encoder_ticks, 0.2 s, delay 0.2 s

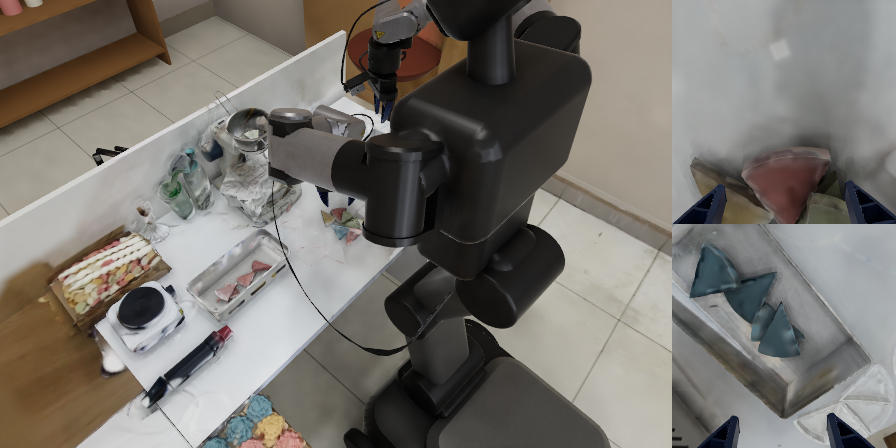R joints -84 -62 88 -80 84 -69 64, 430 -261 166, 0 0 -100, 89 -45 0, 42. L joints -79 21 -93 -74 -103 -64 -124, 344 1 42, 0 0 -100, -64 -77 0, 56. Camera -276 610 1011, 45 -44 -77, -70 -72 0
1087,1348,3051,1136,3007,1262,2779,42,1147,2290,992,1211,881,1317,638,56

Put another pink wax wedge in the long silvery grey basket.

1087,1348,3051,1136,3007,1262,2779,42,1176,2253,980,1282,876,1339,664,57
